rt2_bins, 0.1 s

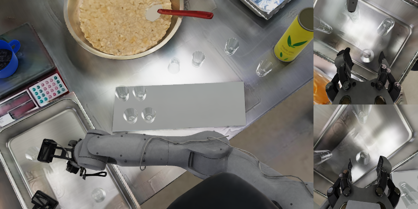R 481 216 103, 29 41 -87, 75 -65 -6, 76. L 352 331 116, 34 -50 -80, -86 -51 -5, 77. Camera 194 53 1194, 27 -16 -95, -51 -86 0

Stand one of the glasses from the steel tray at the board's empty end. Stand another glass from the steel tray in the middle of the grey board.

0 127 130 126 128 129 129 95 128 128 127 128 128 128 95
